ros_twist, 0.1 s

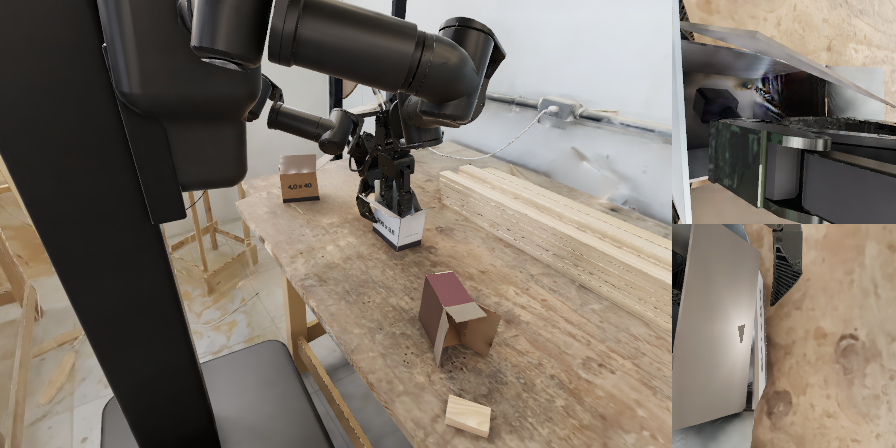R 402 -23 86, 7 -1 -100, -1 -100 0, 51. L 417 1 28, -1 -76 -65, -100 2 0, 94. Camera -114 -754 576, 37 78 -51, 90 -43 0

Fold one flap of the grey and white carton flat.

right_twist: {linear: {x: 0.011, y: -0.002, z: 0.129}, angular: {x: -0.03, y: 0.03, z: -0.01}}
right_gripper: {position: 0.045}
left_twist: {linear: {x: 0.000, y: 0.000, z: 0.000}, angular: {x: 0.02, y: 0.00, z: 0.05}}
left_gripper: {position: 0.087}
